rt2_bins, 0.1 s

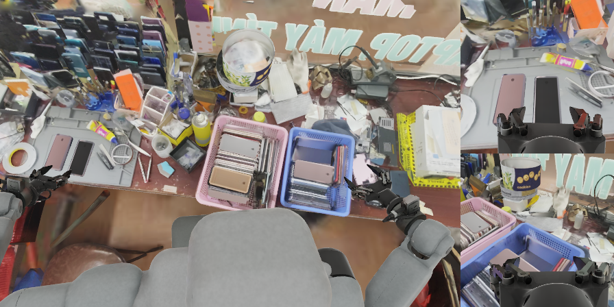R 303 -445 226, 75 31 -58, 40 -92 2, 89. L 415 578 122, 63 -18 -75, -27 -96 0, 75. Camera 60 -12 1322, 29 -2 -96, -7 -100 0

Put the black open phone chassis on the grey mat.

1 128 128 128 128 128 128 0 128 128 128 128 128 128 40
